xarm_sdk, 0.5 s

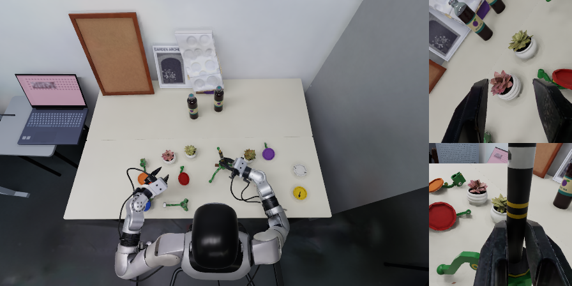R 351 -15 124, 45 89 -9, 89 -44 13, 15. L 277 229 158, 83 -42 -36, -55 -59 -59, 39. Camera -9 14 1030, 44 1 -90, 3 -100 1
right.set_servo_cartesian([351.1, -14.8, 124.3, 125.8, -81.1, 117.4])
right.set_gripper_position(150)
left.set_servo_cartesian([276.9, 229.0, 157.9, -121.1, -46.3, -93.3])
left.set_gripper_position(404)

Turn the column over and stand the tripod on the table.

right.set_servo_cartesian([334.5, -0.4, 116.7, 160.9, -88.3, 84.3])
right.set_gripper_position(0)
left.set_servo_cartesian([277.2, 228.7, 157.9, -121.1, -46.3, -93.3])
left.set_gripper_position(415)
